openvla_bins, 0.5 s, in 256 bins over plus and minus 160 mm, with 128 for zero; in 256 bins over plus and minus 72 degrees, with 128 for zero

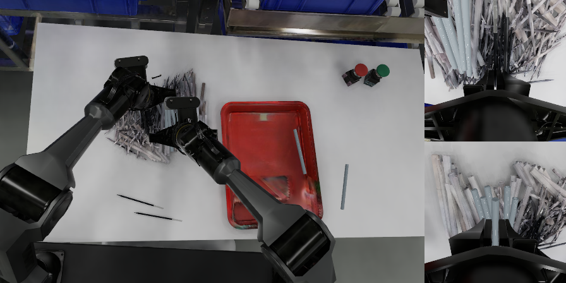R -86 -21 821, -27 -10 96, -96 7 -26, 8. L -170 -105 829, -3 -1 100, -99 12 -3, 3. Camera 863, 14 -22 -97

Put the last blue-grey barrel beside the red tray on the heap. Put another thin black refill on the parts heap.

134 129 124 128 128 129 66 128 130 122 128 128 128 51
